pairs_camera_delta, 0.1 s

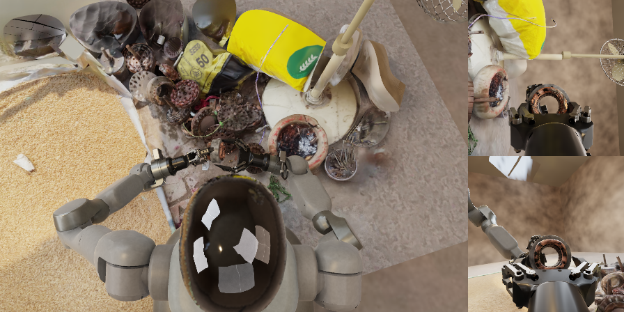R -59 -13 1332, -97 -20 -15, 13 -91 39, 97. L -57 -20 1329, 95 -32 -7, -13 -17 -98, 77. Camera 1552, 0 -31 -95

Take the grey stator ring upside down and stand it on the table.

R: position x=-8 y=-2 z=-3 rotation rx=+0.2 ry=-0.1 rz=-0.2 | L: position x=+0 y=+0 z=+0 rotation rx=+0.1 ry=-0.1 rz=+0.0 grip=-41
